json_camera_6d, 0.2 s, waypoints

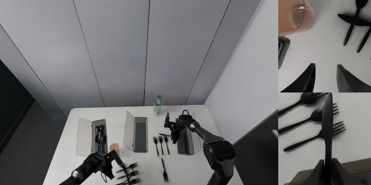R 229 299 926, -14 65 75, 33 -69 65, 9. L -183 425 785, 7 51 86, 67 61 -42, 26. Camera 976, 1 -68 -73
{"right": {"position": [0.229, 0.299, 0.926], "rotation": [-0.934, -0.336, 0.117, 0.328, -0.685, 0.651], "gripper": 0.009}, "left": {"position": [-0.183, 0.425, 0.785], "rotation": [0.739, -0.605, 0.297, 0.670, 0.613, -0.419], "gripper": 0.026}}

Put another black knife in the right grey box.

{"right": {"position": [0.269, 0.270, 0.930], "rotation": [-0.671, -0.567, 0.477, 0.739, -0.562, 0.372], "gripper": 0.000}, "left": {"position": [-0.149, 0.445, 0.784], "rotation": [0.986, -0.149, 0.078, 0.167, 0.810, -0.563], "gripper": 0.027}}
